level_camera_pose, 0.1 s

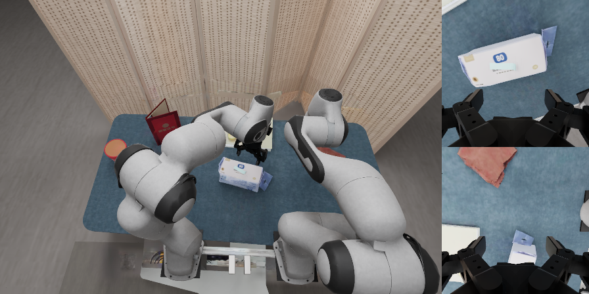R 319 887 522, 0 100 1, -5 1 -100, 85. L 100 962 519, -11 98 -17, 85 0 -53, 84. Camera 1193, -2 86 52, 100 2 0
R580722381500600501495501400085 L525741380489598483585500447084

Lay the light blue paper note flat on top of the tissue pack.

L526741381489598483585500447085
